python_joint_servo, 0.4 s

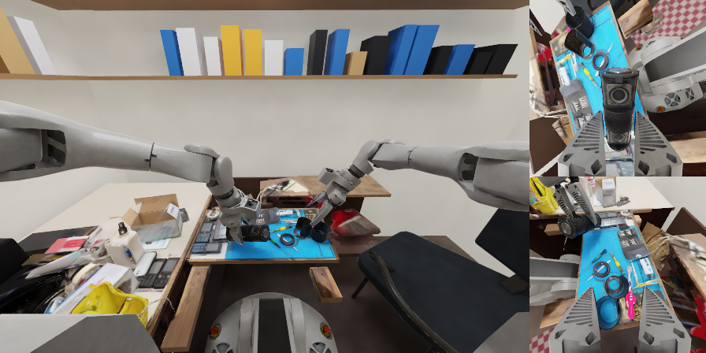R joints -4 -44 -95 -56 37 -8 67, 374 -180 104, 7 53 -84, 99 -13 0, 107. L joints -14 48 115 -117 -22 44 -40, 282 101 89, 27 -16 -95, -90 30 -31, 71. Base. Camera -239 24 607, 89 0 -46, -1 -100 0
right.servo_j([-0.072, -0.769, -1.660, -0.975, 0.650, -0.143, 1.177])
right.gripper.move(0.107)
left.servo_j([-0.237, 0.834, 2.012, -2.049, -0.378, 0.769, -0.700])
left.gripper.move(0.071)
base.move(0.000, 0.000, 0.000)

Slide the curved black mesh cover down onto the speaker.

right.servo_j([-0.060, -0.757, -1.724, -0.942, 0.700, -0.105, 1.166])
right.gripper.move(0.108)
left.gripper.move(0.045)
